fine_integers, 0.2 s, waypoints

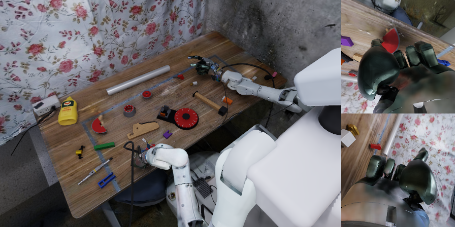R 677 -208 153, 58 76 27, -81 51 31, 95, tips 31 -106 245, 32 -223 245, 37 -138 147, 59 -137 142, 72 -143 123. L 369 308 29, 2 -41 -91, 54 77 -34, 50, tips -37 142 233, -35 203 231, -9 153 138, 12 156 132, 27 165 118. Camera -57 482 1002, 47 -35 -81, -59 -80 0
67689,-20831,15344,-3973,13113,10583,9499,3082,-10615,24521,3181,-22263,24481,3683,-13763,14653,5911,-13701,14189,7248,-14309,12303,36892,30775,2944,8179,28218,-6023,5011,-3681,14200,23293,-3493,20329,23100,-921,15300,13751,1228,15565,13155,2661,16516,11826

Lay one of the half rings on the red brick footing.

67689,-20832,15344,-3973,13113,10583,9500,3082,-10615,24521,3180,-22265,24480,3683,-13763,14653,5911,-13701,14189,7248,-14309,12303,36987,30584,2524,8128,28225,-6020,5282,-3654,14263,23285,-3466,20243,23094,-921,15300,13751,1227,15567,13153,2661,16516,11826
